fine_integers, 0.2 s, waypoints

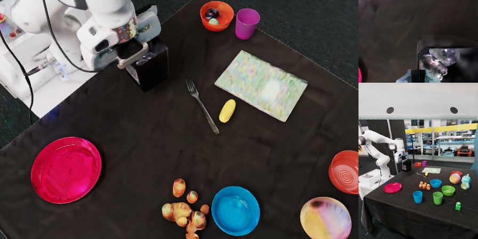R 328 0 184, 1 4 -100, 16 99 4, 3. Camera 749 -270 775, -31 34 -89, 74 67 0
32752,-44,18441,2575,31265,558,297

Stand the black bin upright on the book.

35920,2927,19780,2634,31324,491,54
